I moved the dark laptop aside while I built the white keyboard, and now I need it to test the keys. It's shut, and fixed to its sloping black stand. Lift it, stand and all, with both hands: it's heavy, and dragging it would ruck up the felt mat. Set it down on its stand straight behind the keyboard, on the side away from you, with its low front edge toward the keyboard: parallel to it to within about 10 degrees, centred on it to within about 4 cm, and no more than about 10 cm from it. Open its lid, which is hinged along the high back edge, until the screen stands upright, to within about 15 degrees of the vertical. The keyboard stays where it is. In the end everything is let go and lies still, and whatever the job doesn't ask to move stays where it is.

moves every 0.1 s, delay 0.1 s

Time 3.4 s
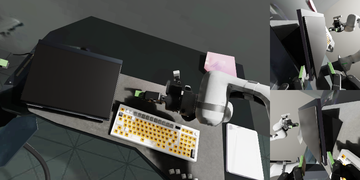C553 R545674365408530526538584538055e650580271 L425677380596527503525415454055e342582288

R495505503501498503500 L501504500500502498500
R494504501500498502500 L502503499500502498500
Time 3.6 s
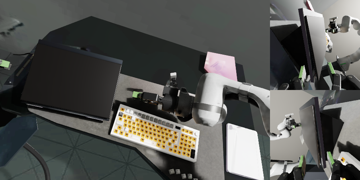C553 R543677366407526525535585539055e651585275 L425679380597525502523414453055e340586290

R493508502500498504500 L504506500499502497500
R494508503501498503500 L503505501500502497500
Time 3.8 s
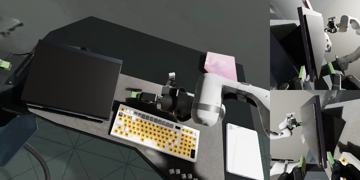C553 R542678366406524524532586540055e652587276 L426679380597523500521414454055e339587291

R495505502501498503500 L502504500
R496505502 L501503500500501498500
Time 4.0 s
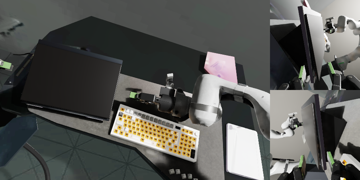C553 R541679366405522523530586541055e652590278 L426680380598521499518413453055e339589292

R495505502500499503500 L502504500e495511502
R495506502500499503500 L503504501500501498500
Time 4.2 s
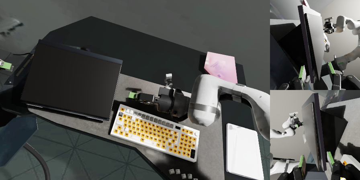C553 R540680366405521522528587541055e652591279 L427681380598520499517413454055e338590292

R498504502 L501503501
R500501502
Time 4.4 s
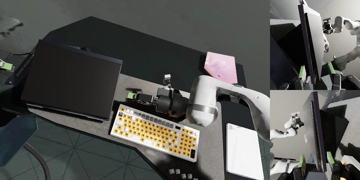C553 R539681367404519521526587541055e653593280 L427682380598519498516413454055e337592293

hold
hold
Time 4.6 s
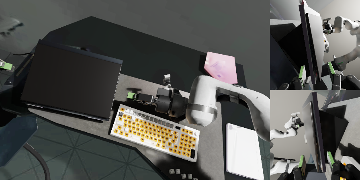C553 R539681367404518521526587541055e653594280 L427682380598519498516413453055e337592293

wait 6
R493503504 L508503503
R486505508 L515506506
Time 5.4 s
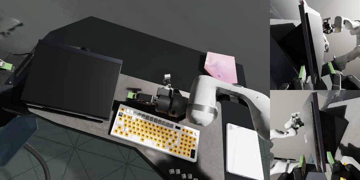C553 R539681367404519521526587541055e653594280 L427682380598519498516413454055e337592293

R480507512 L521508510
R481508513 L519508510
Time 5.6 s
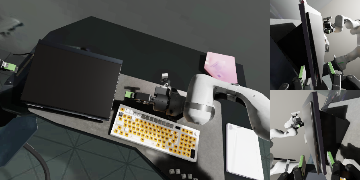C553 R535682368404519521526587541055e651595283 L431683381598519497516413454055e338594295

R481505512 L519505508
R480503511 L522503506
